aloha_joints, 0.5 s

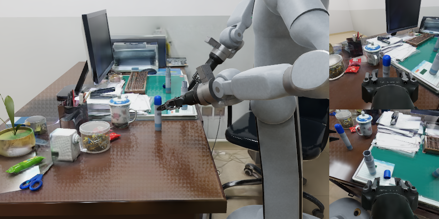R joints 25 28 -112 127 82 -6 28, 365 -135 77, 50 41 -77, 63 -78 -1, 45. L joints 107 -43 -13 -128 -31 8 -22, 370 158 100, 86 -29 -43, -32 -95 0, 56. Camera -62 1186 488, 36 -87 -34, -92 -38 -1
[1.869, -0.753, -0.221, -2.230, -0.546, 0.137, -0.388, 0.55, 0.444, 0.483, -1.955, 2.225, 1.431, -0.100, 0.492, 0.44]

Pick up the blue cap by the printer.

[1.896, -0.707, -0.273, -2.268, -0.612, 0.155, -0.365, 0.41, 0.407, 0.524, -1.943, 2.198, 1.439, -0.068, 0.523, 0.45]
